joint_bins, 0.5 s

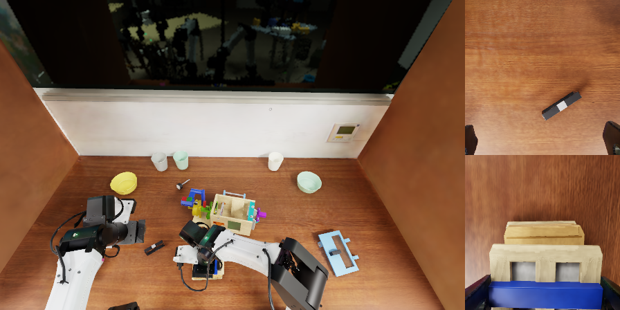R joints 57 99 64 -43 -6 -34, 176 54 72, 1 24 -97, 100 1 1, 66. L joints 10 58 56 -58 5 9, 246 283 199, 48 0 -87, 2 -100 0, 84. Camera -57 -32 886, 69 -3 -73, -1 -100 3

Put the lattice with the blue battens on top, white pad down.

128 128 128 128 128 128 149 128 128 128 128 128 128 229
